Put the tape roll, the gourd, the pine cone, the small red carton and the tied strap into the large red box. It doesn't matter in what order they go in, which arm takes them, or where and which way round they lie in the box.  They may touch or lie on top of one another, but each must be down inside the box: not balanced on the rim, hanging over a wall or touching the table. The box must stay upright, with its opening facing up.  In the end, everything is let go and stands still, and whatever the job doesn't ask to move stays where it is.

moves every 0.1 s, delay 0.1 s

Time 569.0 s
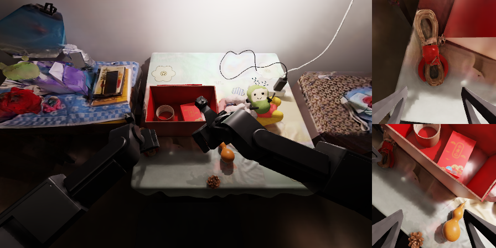C560 R518626313469589535574499567084e604585270 L463648313511597521594483531076e411595248

R510517470498495500495 L498498506
R507518472501493501495 L499498506
R511525463500491500500 L499498506
R514522470498495498500 L499498506
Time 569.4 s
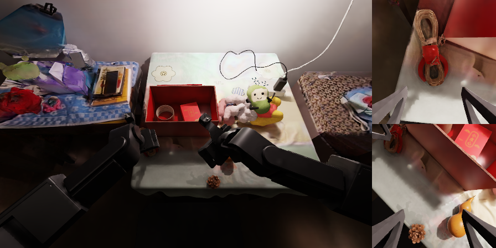C560 R520632303465588533567500574079e609584263 L463648313511597521594483531076e411595249

R512519474499495499500 L499498506
R508518475501493501500 L499498506
R513525468498494499500 L499499505
R513520476498497498500 L499500503
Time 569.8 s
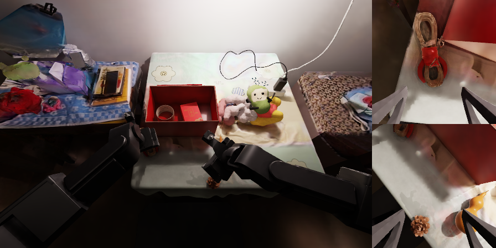C560 R522638295461587530562500579079e613583259 L463647314511597522594483531076e411595249

R509515483499497499500
R507513483500497500500
R511516481499497498500e507500485
R510516480498497498500
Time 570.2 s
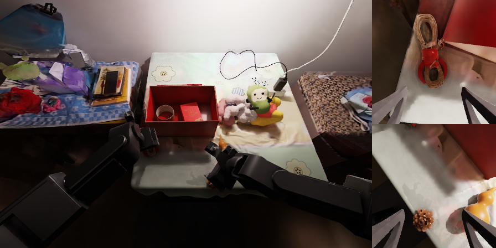C560 R524642290459586529558500582079e616582256 L463647314511597522594483531076e411595249

R508512486
R509508492500499499500
R509509490
R508510488499499498500
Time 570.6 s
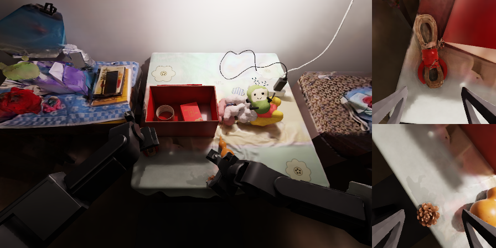C560 R524644288458586529556500583079e616582253 L463647314511597522594483531076e411595250

R507510487499498499500
R506509488
R508508490
R506506491
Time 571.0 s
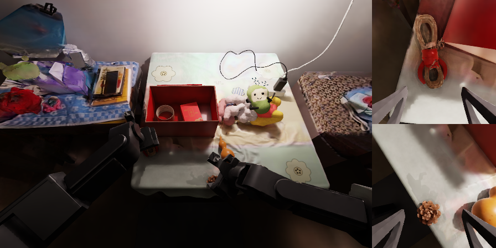C560 R525646287457586528555500583079e617582252 L463647314511597522594483531076e411595250

R505505492
R505505493
R505505492
R505505492
R505505492
R505505492
R505505492
R504504494
